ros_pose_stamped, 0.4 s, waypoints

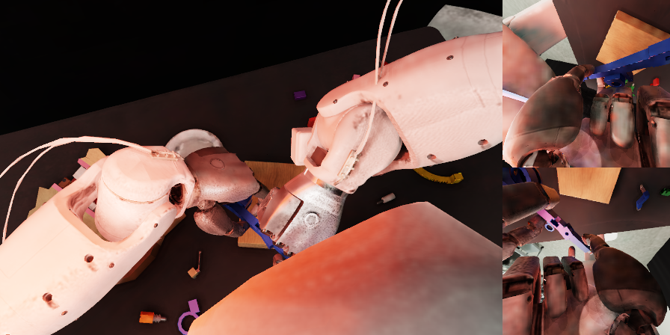R 266 -28 202, 7 23 -97, 42 -89 -18, 26, tips -51 -76 196, -50 -112 198, -28 -77 96, -8 -81 89, 9 -88 81. L 330 6 184, -30 -15 -94, 59 -81 -6, 11, tips -48 83 191, -48 104 192, -29 79 95, -10 81 92, 9 87 82. Camera 186 62 801, 34 -14 -93, -37 -93 0
right_pose: {position: {x: 0.2664, y: -0.0277, z: 0.2023}, orientation: {x: -0.971, y: -0.209, z: -0.059, w: 0.104}}
right_gripper: {position: 0.0263}
right_thumb: {thumb_x: -0.0510, thumb_y: -0.0760, thumb_z: 0.1962}
right_index: {index_x: -0.0499, index_y: -0.1116, index_z: 0.1977}
right_middle: {middle_x: -0.0281, middle_y: -0.0766, middle_z: 0.0963}
right_ring: {ring_x: -0.0080, ring_y: -0.0812, ring_z: 0.0895}
right_little: {little_x: 0.0095, little_y: -0.0885, little_z: 0.0807}
left_pose: {position: {x: 0.3296, y: 0.0062, z: 0.1838}, orientation: {x: 0.935, y: 0.310, z: -0.170, w: 0.026}}
left_gripper: {position: 0.0114}
left_thumb: {thumb_x: -0.0480, thumb_y: 0.0830, thumb_z: 0.1910}
left_index: {index_x: -0.0482, index_y: 0.1037, index_z: 0.1920}
left_middle: {middle_x: -0.0287, middle_y: 0.0787, middle_z: 0.0953}
left_ring: {ring_x: -0.0097, ring_y: 0.0808, ring_z: 0.0916}
left_little: {little_x: 0.0088, little_y: 0.0875, little_z: 0.0816}

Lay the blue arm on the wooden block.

right_pose: {position: {x: 0.2666, y: -0.0246, z: 0.1916}, orientation: {x: -0.971, y: -0.209, z: -0.059, w: 0.104}}
right_gripper: {position: 0.0259}
left_gripper: {position: 0.0000}
left_index: {index_x: -0.0481, index_y: 0.1036, index_z: 0.1919}
